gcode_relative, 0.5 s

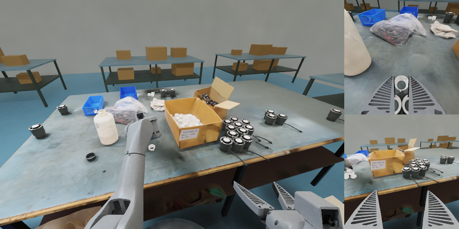R 157 -248 144, 92 2 -38, 1 -100 -3, 119. L 546 220 42, 68 34 -65, 45 -89 0, 36. Base. Camera -116 25 570, 86 0 -50, 0 -100 1

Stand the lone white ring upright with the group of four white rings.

T2 G91 G1 X-18.4 Y-13.2 Z-14.3 A-0.2 B0.1 C-0.4 S28.0
